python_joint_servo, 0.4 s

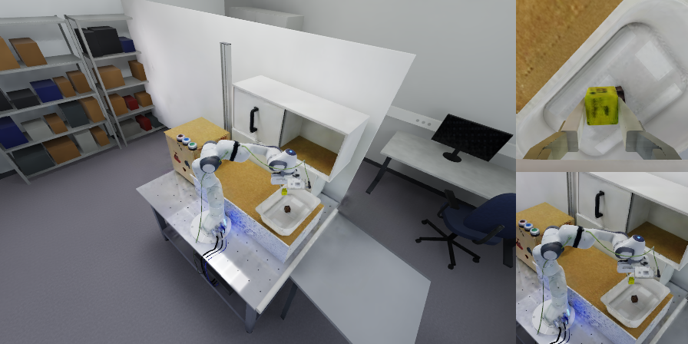R joints -32 -15 -12 -124 -4 111 -41, 339 -340 161, 2 -2 -100, 71 -70 2, 37. Camera -615 -879 1257, 58 48 -66, 67 -74 6
arm.servo_j([-0.553, -0.263, -0.203, -2.172, -0.072, 1.931, -0.713])
arm.gripper.move(0.037)

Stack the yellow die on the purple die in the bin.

arm.servo_j([-0.567, -0.117, -0.275, -2.137, -0.052, 2.025, -0.966])
arm.gripper.move(0.000)
